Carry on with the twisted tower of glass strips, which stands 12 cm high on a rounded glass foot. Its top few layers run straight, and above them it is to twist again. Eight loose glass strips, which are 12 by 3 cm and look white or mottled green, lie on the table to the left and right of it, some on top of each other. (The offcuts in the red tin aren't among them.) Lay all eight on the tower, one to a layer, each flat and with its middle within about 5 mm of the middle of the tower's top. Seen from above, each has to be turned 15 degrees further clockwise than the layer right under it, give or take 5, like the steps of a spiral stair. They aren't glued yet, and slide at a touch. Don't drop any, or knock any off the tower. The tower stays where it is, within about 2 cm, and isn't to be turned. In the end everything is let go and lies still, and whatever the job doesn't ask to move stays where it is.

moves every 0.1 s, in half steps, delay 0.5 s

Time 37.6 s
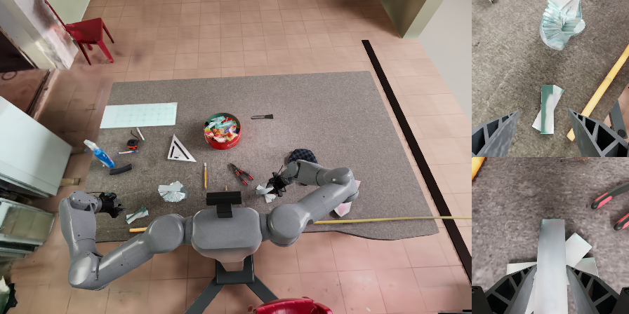C561 R532824373444582491487502599030e594715335 L351795342531590529567501426050e373721261

R358460486500508502490
R358460486500508502490
R356460485500508502490
R356460485500508502490
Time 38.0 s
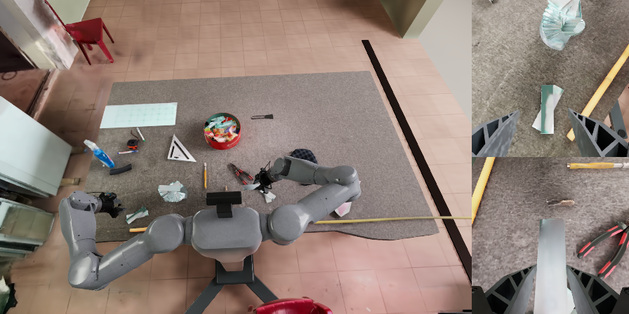C561 R509813375443582499498500600030e592712338 L351795342531590529567501426050e373721261

R355460483500508502490
R355462483500508502490
R353462483500508504490
R354468485500508504490
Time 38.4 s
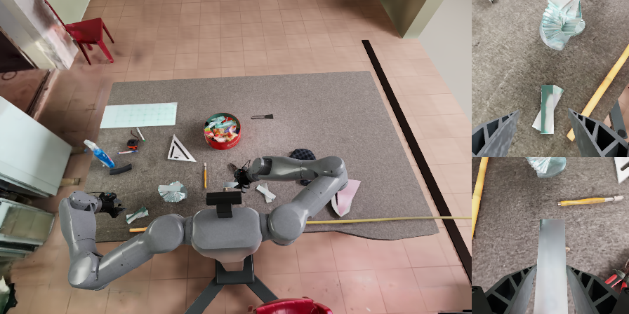C561 R482805374444583505509500600030e582714349 L351795342531590529567501426050e373721261

R353472483500508502490
R351480483500510502490
R348484484498510502490
R351490481498508502490
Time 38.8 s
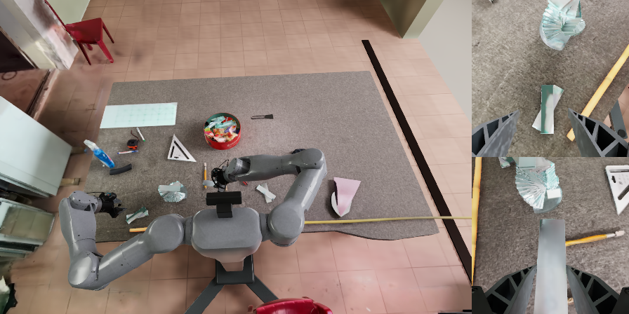C561 R455798373444582510518500598030e564719359 L351795342531590529567501426050e373721261

R353490483500508502490
R380508482e380504484
R404522484e403502480
R451532493
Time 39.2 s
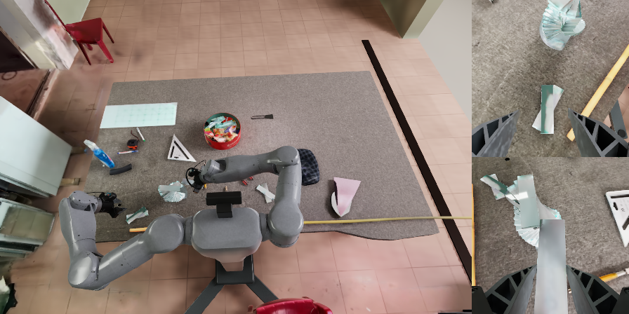C561 R428795372446582515527500596030e540725365 L351795342531590529567501426050e373721261

R481530496
R498520496
R500506498
hold
